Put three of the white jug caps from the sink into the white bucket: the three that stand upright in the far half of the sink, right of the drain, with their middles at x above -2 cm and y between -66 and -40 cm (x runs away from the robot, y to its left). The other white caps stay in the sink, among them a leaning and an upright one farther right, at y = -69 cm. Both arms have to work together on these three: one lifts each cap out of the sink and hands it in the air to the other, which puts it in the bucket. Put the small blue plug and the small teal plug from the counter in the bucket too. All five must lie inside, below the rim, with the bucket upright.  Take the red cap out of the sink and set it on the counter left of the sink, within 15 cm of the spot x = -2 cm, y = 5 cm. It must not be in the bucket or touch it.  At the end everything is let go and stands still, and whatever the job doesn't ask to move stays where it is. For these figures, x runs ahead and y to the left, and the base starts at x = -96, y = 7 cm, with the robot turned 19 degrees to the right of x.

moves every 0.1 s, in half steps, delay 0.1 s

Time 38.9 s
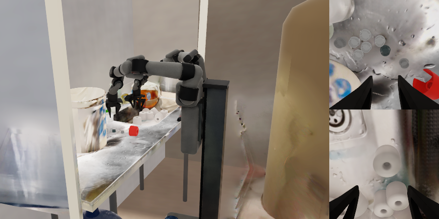C520 R458698806501600500419501559063e529601778 L431673702498600500595502531032e474586647

R501522502 L506528498
R500516500e502514508 L502520499
R496512501 L501518502
R503514501 L502522499
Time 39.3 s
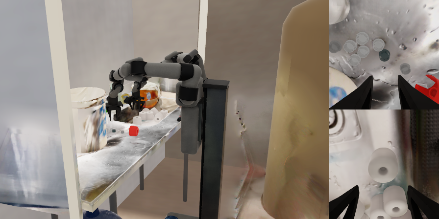C520 R456701806500600500419500558063e528604778 L431677702498600500595502531032e473589647

R505516503 L504522499
R503514503 L504518499
R501514502 L502518499
R501512504 L502516499
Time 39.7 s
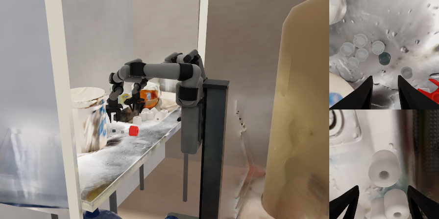C520 R457704806500600499419501558063e528606779 L431681702498600500595502531032e472591647

R501506502 L504512499
L504506499
hold
hold
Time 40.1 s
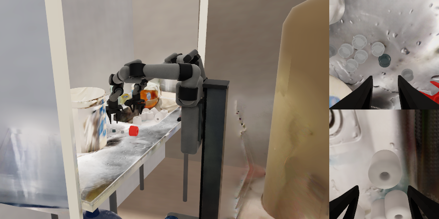C520 R457706806501600499419501559063e527607779 L431682702498600500595502531032e471591647

hold
hold
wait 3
R499516504 L499512503499498498500
R498534507501502502500 L497526505
